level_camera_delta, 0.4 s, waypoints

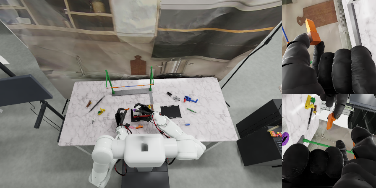R -72 1162 568, -93 -33 -15, 28 -39 -88, 28, tips 1 -143 198, -8 -167 188, -12 -132 120, 20 -127 119, 24 -145 107. L -170 1194 578, 54 -35 77, -65 40 64, 15, tips -8 143 206, -2 160 189, -15 134 118, 3 130 110, 11 131 104. Camera 1382, -2 85 52, 100 2 0

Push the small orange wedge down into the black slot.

R561503446554496487503t500500500i500500500r500500500 L536500475523528540485t500500500i500501500r500500500
